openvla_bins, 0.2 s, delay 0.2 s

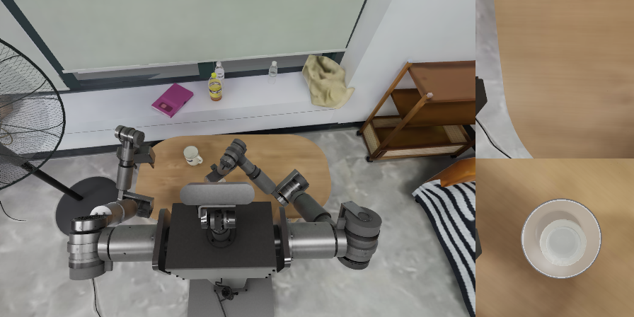R -97 93 1208, -20 27 94, 76 -56 32, 80. L -477 40 1276, -1 49 87, 100 -4 3, 80. Camera 1227, 0 -50 -86

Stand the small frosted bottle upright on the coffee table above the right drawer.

128 137 143 128 128 128 255 128 128 128 128 128 128 255
